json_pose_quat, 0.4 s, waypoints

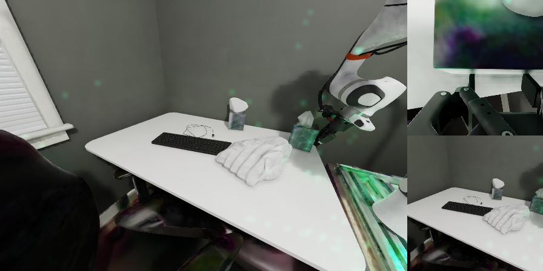R 416 147 46, 12 41 -91, 99 -11 8, 59. Camera -443 351 390, 77 46 -44, 51 -86 1
{"arm": {"position": [0.416, 0.147, 0.046], "rotation": [0.113, -0.720, -0.659, -0.186], "gripper": 0.059}}

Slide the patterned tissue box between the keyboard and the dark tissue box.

{"arm": {"position": [0.429, 0.186, 0.044], "rotation": [0.096, -0.661, -0.716, -0.202]}}
